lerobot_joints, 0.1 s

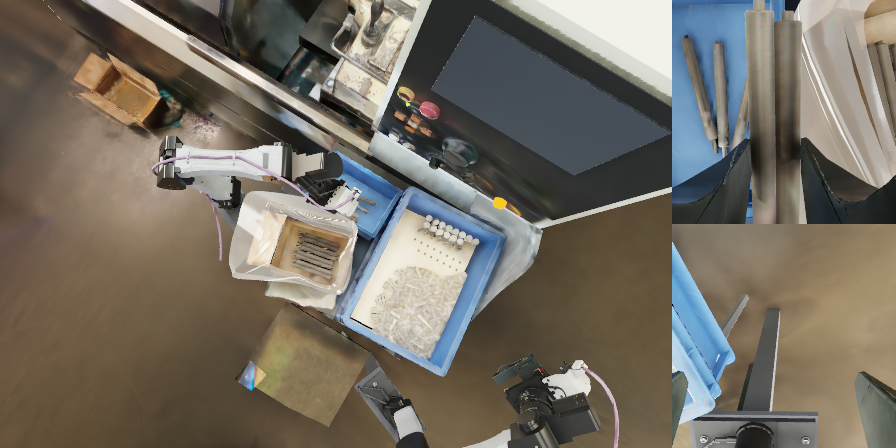R joints -12 86 110 -87 -6 -10, 278 -447 305, 46 1 -89, 0 -100 -2, 87. L joints -39 75 70 -46 22 24, 222 153 208, 21 -66 -72, -95 -32 1, 25. Camera 96 -7 1299, 9 11 -99, 78 -62 0
{"right_j1.pos": -12.0, "right_j2.pos": 86.2, "right_j3.pos": 110.5, "right_j4.pos": -87.2, "right_j5.pos": -6.2, "right_j6.pos": -10.1, "right_grip.pos": 100, "left_j1.pos": -39.5, "left_j2.pos": 75.4, "left_j3.pos": 70.5, "left_j4.pos": -45.9, "left_j5.pos": 21.9, "left_j6.pos": 23.8, "left_grip.pos": 28}

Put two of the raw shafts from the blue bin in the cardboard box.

{"right_j1.pos": -12.0, "right_j2.pos": 86.2, "right_j3.pos": 110.5, "right_j4.pos": -87.2, "right_j5.pos": -6.2, "right_j6.pos": -10.1, "right_grip.pos": 100, "left_j1.pos": -42.5, "left_j2.pos": 74.1, "left_j3.pos": 70.9, "left_j4.pos": -46.0, "left_j5.pos": 18.7, "left_j6.pos": 19.8, "left_grip.pos": 0}
